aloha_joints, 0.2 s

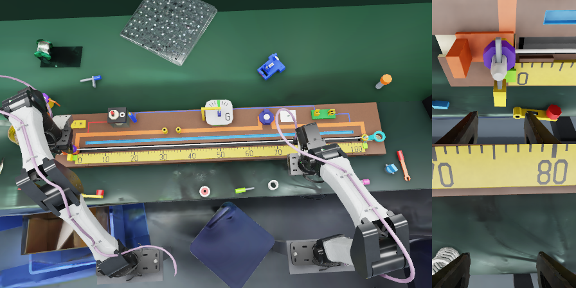R joints 12 89 56 -51 2 13, 273 -257 83, 11 -1 -99, -2 -100 1, 50. L joints 26 138 128 -94 -7 27, 359 508 101, -28 0 -96, -2 -100 1, 33. Camera 81 24 1084, 27 -1 -96, -5 -100 0
[0.454, 2.415, 2.234, -1.640, -0.120, 0.464, 0.37, 0.202, 1.551, 0.969, -0.885, 0.029, 0.224, 0.56]

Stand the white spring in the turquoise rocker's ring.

[0.453, 2.410, 2.227, -1.643, -0.118, 0.464, 0.37, 0.323, 1.553, 0.958, -0.926, 0.008, 0.111, 0.57]
